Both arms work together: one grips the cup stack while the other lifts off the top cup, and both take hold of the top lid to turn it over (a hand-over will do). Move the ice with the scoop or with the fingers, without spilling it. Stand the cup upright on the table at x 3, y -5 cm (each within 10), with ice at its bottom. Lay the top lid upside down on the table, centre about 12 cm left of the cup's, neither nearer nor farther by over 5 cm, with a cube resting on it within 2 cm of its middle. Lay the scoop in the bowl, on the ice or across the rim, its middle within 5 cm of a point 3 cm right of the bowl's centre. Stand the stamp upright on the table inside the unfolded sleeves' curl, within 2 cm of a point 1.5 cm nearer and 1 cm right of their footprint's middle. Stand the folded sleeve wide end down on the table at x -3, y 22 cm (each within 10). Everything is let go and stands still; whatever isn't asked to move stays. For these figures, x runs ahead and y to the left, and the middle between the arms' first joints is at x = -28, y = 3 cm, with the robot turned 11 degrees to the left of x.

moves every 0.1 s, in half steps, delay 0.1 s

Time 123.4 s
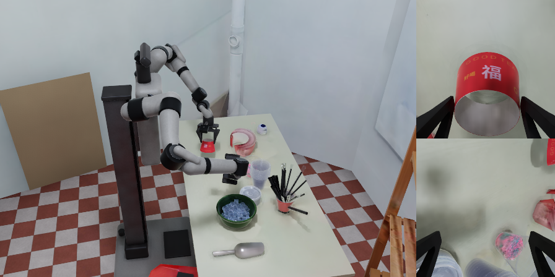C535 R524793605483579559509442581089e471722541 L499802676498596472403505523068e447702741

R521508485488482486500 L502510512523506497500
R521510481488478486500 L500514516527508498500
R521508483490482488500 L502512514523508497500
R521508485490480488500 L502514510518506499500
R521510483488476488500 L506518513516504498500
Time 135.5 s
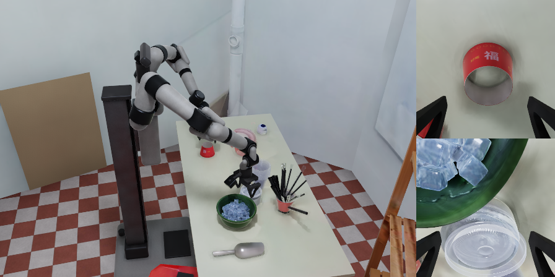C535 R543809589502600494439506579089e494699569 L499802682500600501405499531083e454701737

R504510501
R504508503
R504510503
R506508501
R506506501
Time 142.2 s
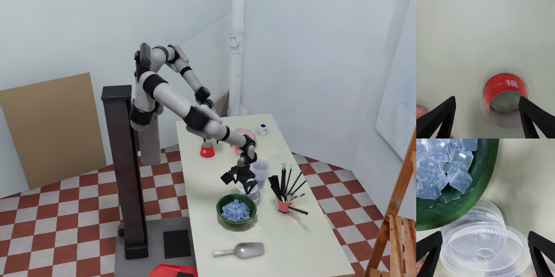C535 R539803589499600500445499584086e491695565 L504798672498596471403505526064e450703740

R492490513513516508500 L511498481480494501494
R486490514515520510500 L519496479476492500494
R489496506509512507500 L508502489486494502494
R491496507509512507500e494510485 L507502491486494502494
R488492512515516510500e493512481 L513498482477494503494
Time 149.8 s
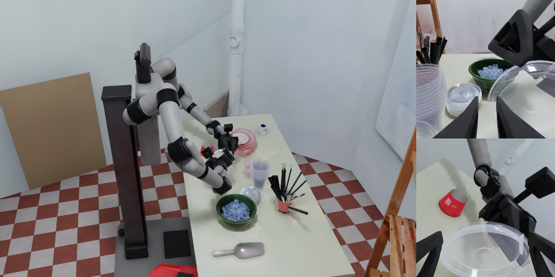C535 R512780626491509599578439513085e476719548 L529784629514498401401501485018e455749723

L498508484
L498508486
L497508491504500501495
L498508498504500501495
L498508498504500501495
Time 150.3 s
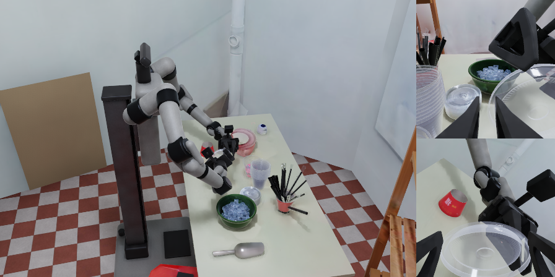C535 R512780626491509599578439513085e476719548 L529784626515499401401501485015e456750722

L498506500504500501495
L498506500502500500495
R500500500500500500507 L496506497502500500495
R500500502500500500507 L498506500502500500495
L498504498
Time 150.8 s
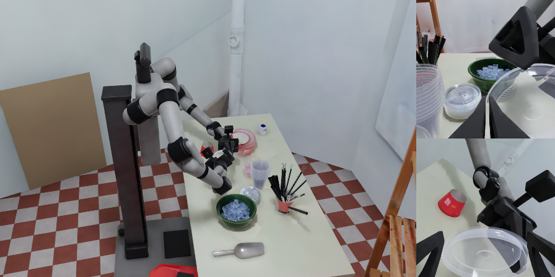C535 R512780626491509599578439512083e476719548 L529785626514499401401500486003e456750722

hold
hold
L498502498502500498508
hold
hold
hold
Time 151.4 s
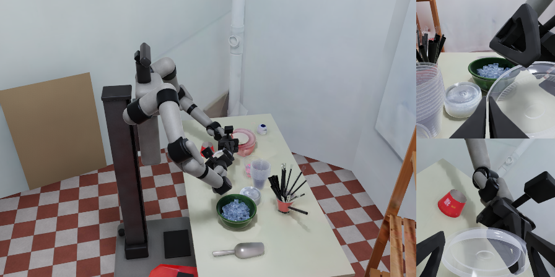C535 R512780626491509599578439512081e476719548 L529785626515500401401501485003e456750722

hold
R500500500500500500514
R500500500500500500509
R500500498500500500506
hold
hold
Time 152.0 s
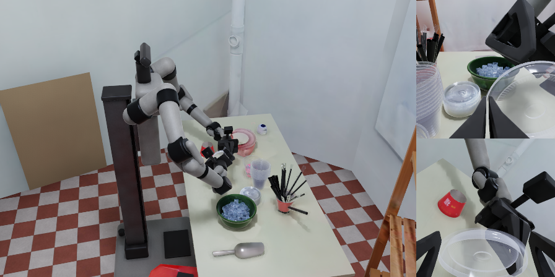C535 R512780626491509599578439512089e476719548 L529786626515500401401501485003e456750722

hold
R501502494 L501500508
R504502488 L500500514
R507504481501506506500 L497504518506502499500
R516506474501512508500 L494508523512506498500
R511504481501508506500 L497502518510506498500
R509508481500512510500 L498504510515508496500
R515512482500518514500 L493512505521510495500
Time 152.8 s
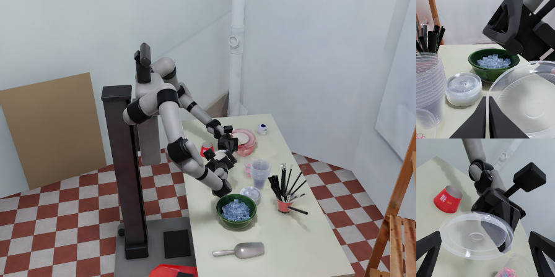C535 R515780622497507600581441507089e476719547 L528788630513507401401502487003e456747724

R517514480500520512500 L493510505521510495500
R521516481500520512500e483506489 L499510506523508493500
R523514481502524516500e484504487 L497512506525510494500
R519512483500522514500 L499510506523510493500
R521510485500520514500 L501510508525510494500
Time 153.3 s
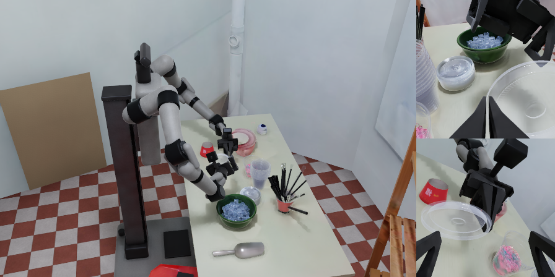C535 R519783618514506599587452491089e473720546 L526792631505526404400508497003e459742726

R521512483502522516500 L497514506527510494500
R521510485502522514500 L497510504523508493500
R521510485502522512500 L499510506523508493500
R523510483502524514500 L499512508525510494500
R519512483502522514500 L501508506523510495500
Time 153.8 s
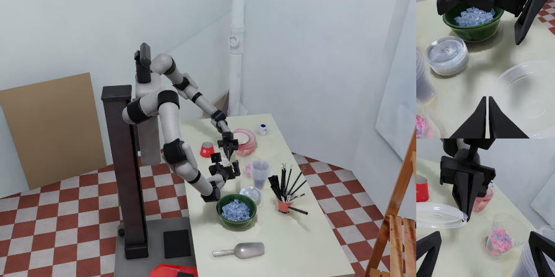C535 R525786615532508595589463473089e472719545 L525796632500547412401512507003e462736727

R519510483502522514500 L500508502523510495500
R523512483502524514500 L496510501525510494500
R519512485502522514500 L494508497523512493500
R521510483502522514500 L498506500523512493500
R521512481502524516500e485498490 L498508502525512496500
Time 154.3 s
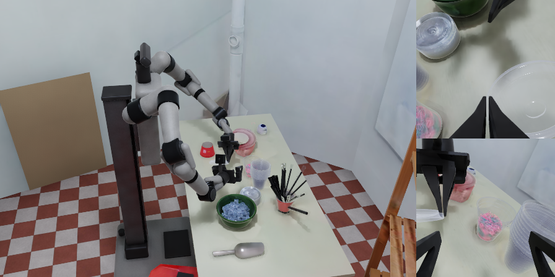C535 R531788611548511587586474456089e471718544 L525801634497565424402515516003e466731726

R521510483502522514500e487500490 L496508499523510495500
R521510481502522512500 L496508497523510495500
R525512480500524514500 L496510499525512494500
R523510483502522514500 L498506500523512495500
R521510483502522514500 L498504498521510495500
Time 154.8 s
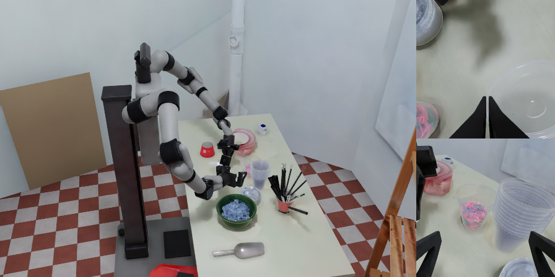C535 R537791608562518576578486439089e469717543 L524805636495580441405514527003e470726724

R523510481502524514500 L498510500525510494500
R521508483500522512500 L494510501523512495500
R521508485500522512500 L496508499525512496500
R523510483502524514500 L499512504529512494500
R518506487502518510500 L498508498523510495500
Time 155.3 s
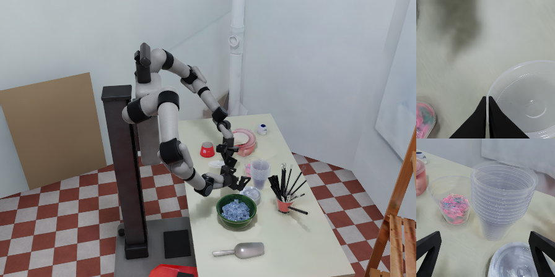C535 R542794604574525563566496425089e469716543 L523808636494591460409512539003e475723719

R512504490501512508500 L500510502525510496500
R511504492501512508500 L500518510533512493500
R507500495501508504500e493504495 L497518508535514493500
Re493506495 L500516502535514493500
R499502494 L504518503529510494500
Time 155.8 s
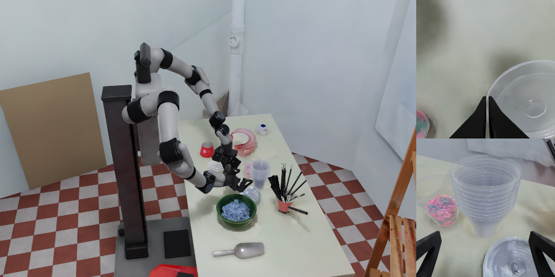C535 R545795602578529556558501419089e469716542 L522813638497599486414504551003e481720711

R499504496 L502520500523508495500
L500522502512504498500
L500522502506502499500
L502516502
L496514499
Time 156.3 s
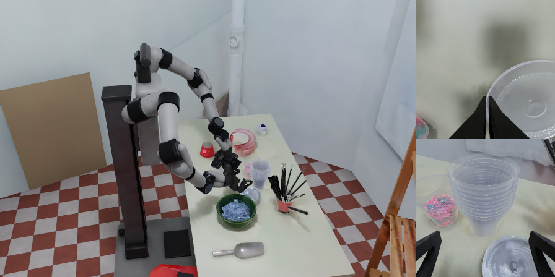C535 R545795602578529555558501418089e468717542 L523818639501600500417500555003e484720704

L494514497
L496510499500500502515
L496506499500500502515
L498502498500500502510
hold
